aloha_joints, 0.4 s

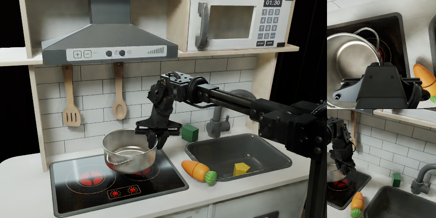R joints 13 7 -3 -2 70 27, 363 78 80, 27 5 -96, -22 -97 -11, 7. Camera -184 328 418, 83 -40 -39, -42 -90 4
[0.227, 0.129, -0.052, -0.029, 1.215, 0.466, 0.15]

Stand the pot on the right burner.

[0.151, 0.135, 0.011, -0.010, 1.142, 0.408, 0.00]
